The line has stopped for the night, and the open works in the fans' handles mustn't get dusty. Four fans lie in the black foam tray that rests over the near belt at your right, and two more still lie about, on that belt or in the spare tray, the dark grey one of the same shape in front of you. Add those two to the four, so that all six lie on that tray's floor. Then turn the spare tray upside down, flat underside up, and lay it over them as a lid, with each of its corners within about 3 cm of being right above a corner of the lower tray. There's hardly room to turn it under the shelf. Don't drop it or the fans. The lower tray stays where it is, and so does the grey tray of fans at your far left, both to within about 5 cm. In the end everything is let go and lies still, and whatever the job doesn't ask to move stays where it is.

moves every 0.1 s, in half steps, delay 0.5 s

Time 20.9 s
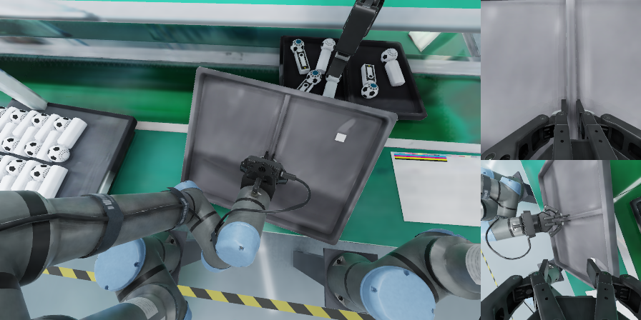C568 R533573321482593467546538580058 L512641309531546583593500464015

L522482484521510487490
L510492492511504494490
L504496499
hold
hold
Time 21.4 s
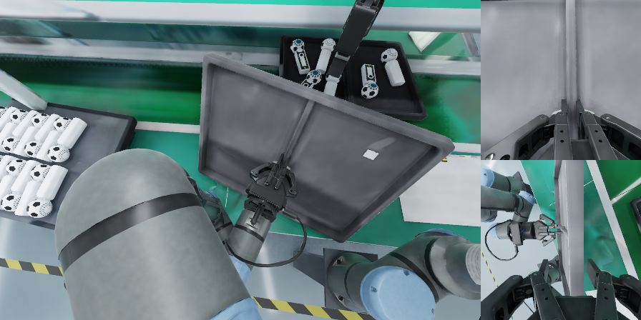C568 R533573321482593467546538580058 L521631303548510587587501451015

hold
hold
R498514494
R497526490
R491556478
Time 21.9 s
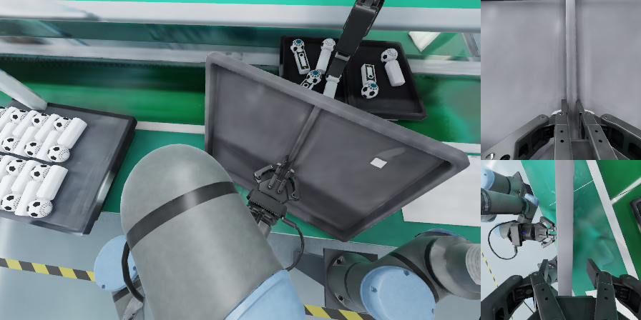C568 R533573321482593467546538580058 L522630302550505586586501450015

R485574473503498501500
R484580469
R485572473
R489552480
R491540486
R496518495
R499510496
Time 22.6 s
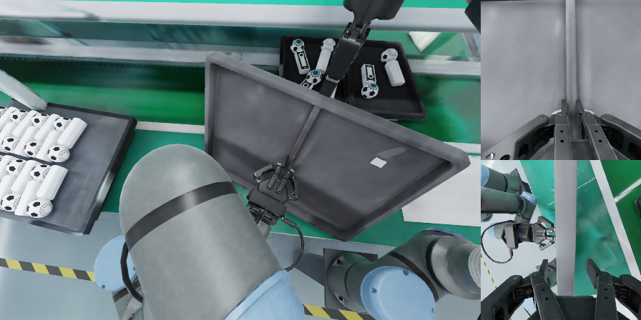C568 R532583317481593468546537581058 L522630302550505586587501450015

hold
hold
hold
hold
R500502500500500500460
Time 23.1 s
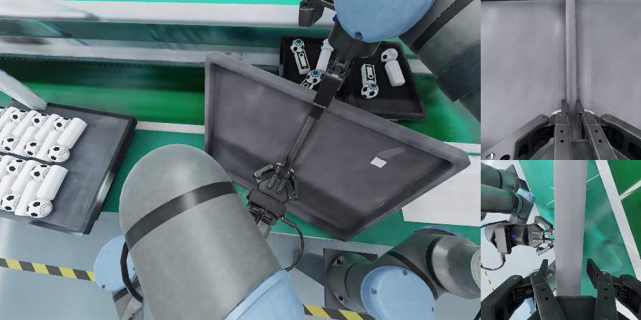C568 R530593313481593468546537581058 L522630302550505586587501450015

R498500501500500500460
R500500500500500500460
R500500500500500500460
R500500500500500500465
R500500500500500500465
R500500500500500500465
hold
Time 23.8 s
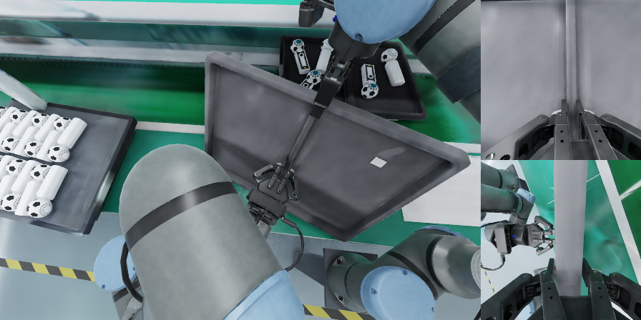C568 R530593313481593468546537581035 L522630302550505586587501450015

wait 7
L500500500500500500529
L500500500500500500529
L500500500500500500529
L500502500500500500518
hold
hold
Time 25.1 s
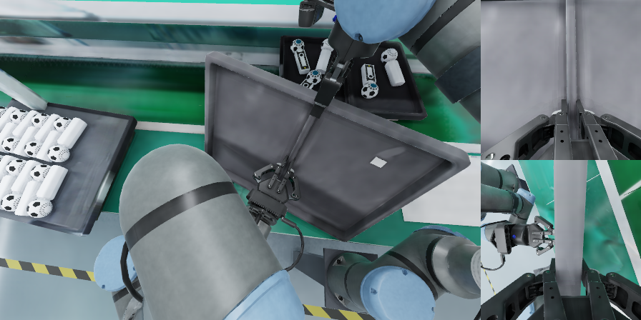C568 R530593313481593468546537581035 L522630302550505586587501450015

hold
hold
hold
hold
hold
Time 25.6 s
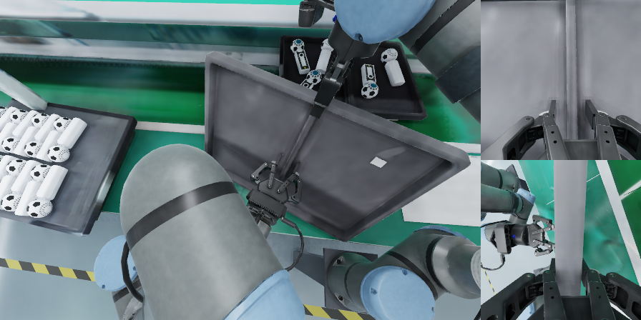C568 R530593313481593468546537581035 L522630302550504586587501450044

hold
L494498487
L486498477
L461492458496494499500
L442486451495488497500
R501490496507498496490 L413470478486474496500
R503482491514496491490 L397460512482462495500
R509466482529494480490 L383446542477452493500
R514458479538494475490 L386448550477448495500
R522450478551496471490 L391450552479450494500
R527452481558498471490 L398454550479454494500
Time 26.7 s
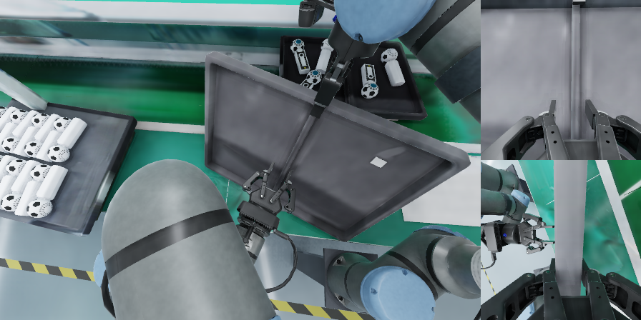C568 R530593313482593469546536581035 L513629295544507590590499456044

R534462489562502470490 L399458552479460494500
R537474497562504470490 L398458554477462495500
R537502511560508470490 L394466568475474500500
R535520518560510470490 L389472578469484502500
R528550527557510469490 L402488580470504505500
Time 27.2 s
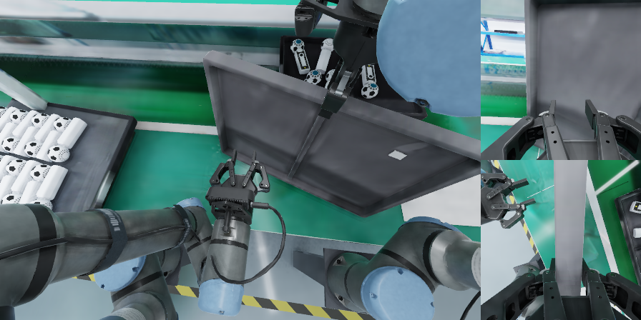C568 R534584309501600500546500589035 L488618305508523597599490494044

R523566531557506467490 L420498572473516507500
R518588536555504463490 L445512564478528509500
R515596539555500463490 L452516560480532509500
R511604541555498463490 L463522556482540508500
R509606541553494464490 L466526557482546508500
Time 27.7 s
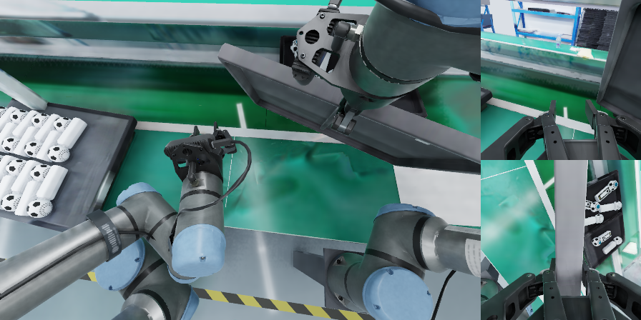C568 R542584311526586544544449574035 L463611321490544589599492515044

R509606548555490468490 L473532559482554508500
R512606551555488469490 L474534561480560509500
R524602562553484476490 L480538555482562508500
R537598570552482479490 L485536551483560507500
R556582587539480485490 L490528535489544506500
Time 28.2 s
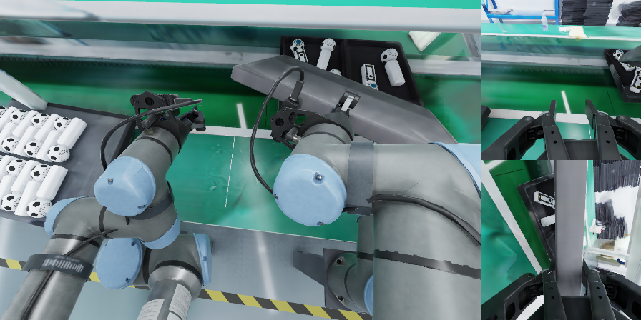C568 R545607319546549574524413543035 L453615335510558580599499488044

R562568595533480485490 L493518525493530504500
R549536566517488493490 L499508509496512501500
R544530572507486496490 L499502504
R549518585500486500490
R578528611497482499490
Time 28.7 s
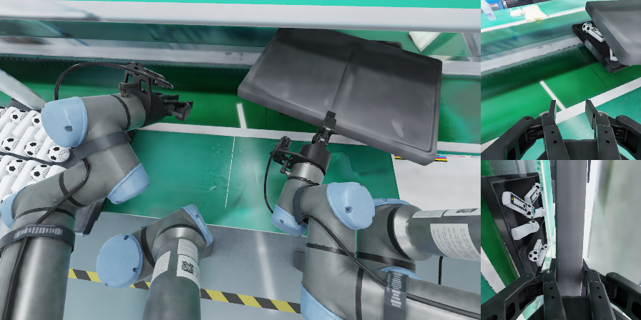C568 R551630334541506591504400505035 L448623347539570560584500445044

R579524609494482502490
R590522595493480504490
R595520587493480504490
R599516560497480503490
R597514546500480500490
